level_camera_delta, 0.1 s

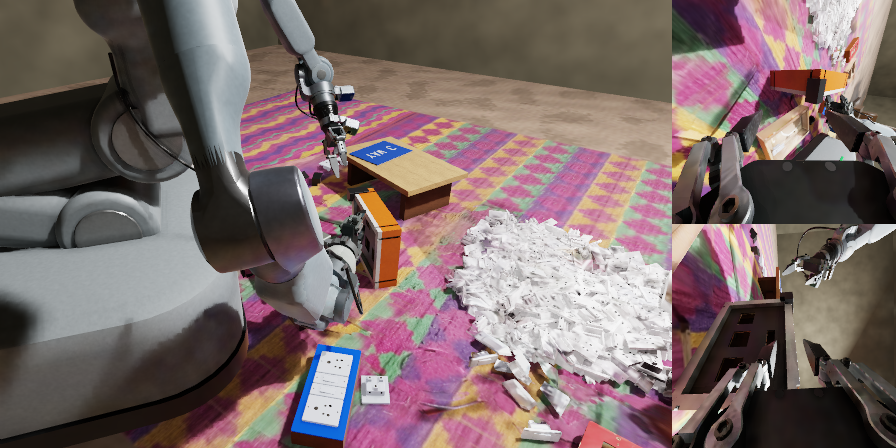R 63 516 876, 33 0 94, -1 -100 1, 40. L 16 492 1098, 24 70 -67, 21 -71 -67, 85. Camera 663, 0 51 86, 100 0 0

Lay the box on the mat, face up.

R497499502500500501501 L480500530500499499501
